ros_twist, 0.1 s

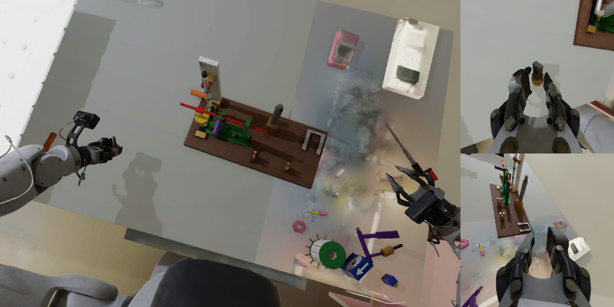R 462 -356 270, 55 81 -22, 79 -42 45, 24. L 360 404 98, 47 -31 -82, -3 -94 34, 23. Camera 242 4 1031, 21 6 -98, 26 -97 0

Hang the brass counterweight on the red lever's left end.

right_twist: {linear: {x: 0.000, y: 0.000, z: 0.000}, angular: {x: 0.00, y: 0.00, z: 0.00}}
right_gripper: {position: 0.025}
left_twist: {linear: {x: 0.099, y: -0.077, z: 0.030}, angular: {x: -0.07, y: -0.58, z: -0.40}}
left_gripper: {position: 0.000}
